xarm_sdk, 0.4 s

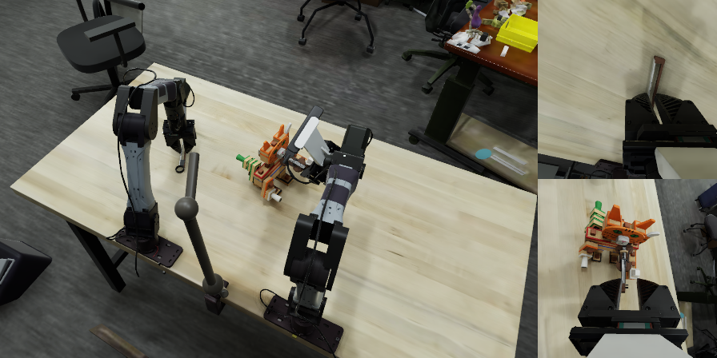R 352 -92 204, 44 65 -62, 87 -13 48, 30. L 356 374 12, 1 0 -100, 49 -87 0, 15. Camera -382 -345 1064, 56 29 -78, 47 -88 0
right.set_servo_cartesian([351.8, -92.1, 204.2, 142.2, -38.6, 107.1])
right.set_gripper_position(278)
left.set_servo_cartesian([356.3, 374.4, 12.4, 179.9, -0.6, 29.3])
left.set_gripper_position(133)

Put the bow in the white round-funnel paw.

right.set_servo_cartesian([328.0, -81.3, 232.7, 161.3, -49.7, 81.4])
right.set_gripper_position(279)
left.set_servo_cartesian([348.9, 341.5, 81.4, 173.7, 0.5, 30.9])
left.set_gripper_position(0)
